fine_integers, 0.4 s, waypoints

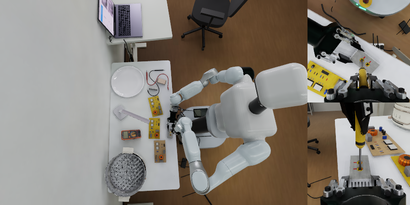R 388 58 15, 16 85 -50, 98 -19 0, 44. L 389 74 118, 19 11 -97, -49 87 0, 17. Camera 544 132 1452, -1 -23 -97, -100 6 0
38787,5787,1489,-17497,-14476,-10139,4395,38920,7366,11849,-7461,28243,905,1688

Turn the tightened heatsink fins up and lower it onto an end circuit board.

38784,5777,1502,-17496,-14486,-10141,0,38753,7448,11748,21,29110,116,232
